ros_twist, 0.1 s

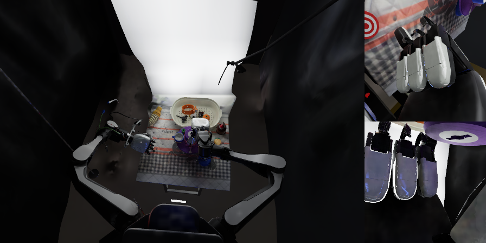R 449 -46 123, 13 63 -76, -98 19 0, 70, tips 33 120 73, 35 23 80, 22 74 7, 37 72 -7, 50 71 -23. L 419 208 48, 17 -7 -98, -35 -94 1, 62, tips 22 -115 81, 22 -27 83, 19 -76 9, 34 -74 0, 49 -77 -18. Camera -94 -8 1162, 52 1 -86, 4 -100 1

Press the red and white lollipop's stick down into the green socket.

right_twist: {linear: {x: 0.000, y: 0.000, z: 0.000}, angular: {x: 0.00, y: 0.00, z: 0.00}}
right_gripper: {position: 0.026}
right_thumb: {thumb_x: 0.000, thumb_y: 0.000, thumb_z: 0.000}
right_index: {index_x: 0.000, index_y: 0.000, index_z: 0.000}
right_middle: {middle_x: 0.000, middle_y: 0.000, middle_z: 0.000}
right_ring: {ring_x: 0.000, ring_y: 0.000, ring_z: 0.000}
right_little: {little_x: 0.000, little_y: 0.000, little_z: 0.000}
left_twist: {linear: {x: 0.010, y: -0.006, z: -0.059}, angular: {x: 0.00, y: 0.00, z: -0.02}}
left_gripper: {position: 0.058}
left_thumb: {thumb_x: 0.000, thumb_y: 0.000, thumb_z: 0.000}
left_index: {index_x: 0.000, index_y: 0.000, index_z: 0.000}
left_middle: {middle_x: 0.000, middle_y: 0.000, middle_z: 0.000}
left_ring: {ring_x: 0.000, ring_y: 0.000, ring_z: 0.000}
left_little: {little_x: 0.000, little_y: 0.000, little_z: 0.000}
